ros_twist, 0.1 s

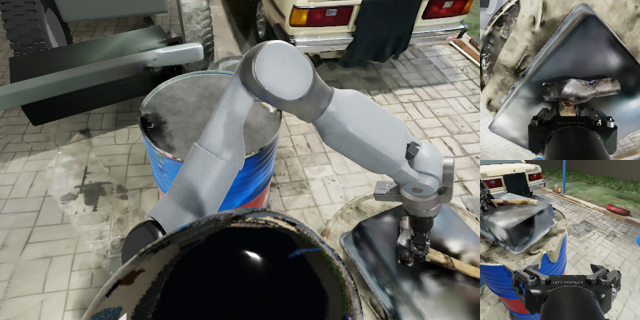R 297 -474 168, 77 30 -57, 36 -93 -1, 102. L 544 -22 131, 19 -35 -92, 87 50 -1, 31. Camera -20 -39 866, 37 54 -75, 83 -56 0

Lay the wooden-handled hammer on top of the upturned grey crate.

right_twist: {linear: {x: 0.000, y: 0.000, z: 0.000}, angular: {x: 0.00, y: 0.00, z: 0.00}}
right_gripper: {position: 0.102}
left_twist: {linear: {x: 0.000, y: 0.000, z: 0.000}, angular: {x: 0.00, y: 0.00, z: 0.00}}
left_gripper: {position: 0.000}
